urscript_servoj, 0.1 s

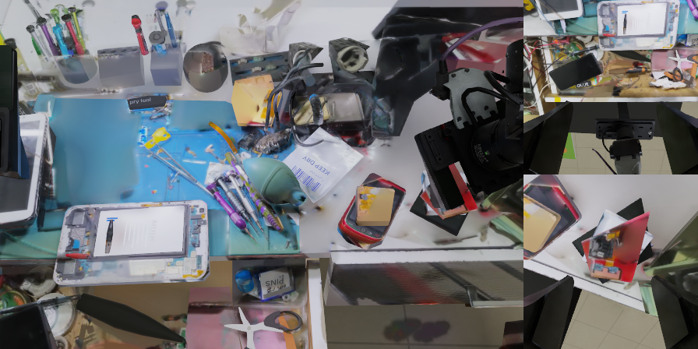R joints -7 103 72 -36 -15 -29, 387 -254 80, 40 20 -89, 42 -91 -1, 82. L joints 11 85 110 -88 4 9, 268 273 323, 47 1 -88, 0 -100 -1, 87. Camera -5 -1 721, 54 3 -84, 0 -100 -3
servoj([-0.1246, 1.8003, 1.2635, -0.6361, -0.2532, -0.5112]) # right
rq_move(15) # right
servoj([0.1906, 1.4754, 1.9193, -1.5348, 0.0785, 0.1636]) # left
rq_move(0) # left

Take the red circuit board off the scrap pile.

servoj([-0.1269, 1.8183, 1.2368, -0.5910, -0.2542, -0.5130]) # right
rq_move(36) # right
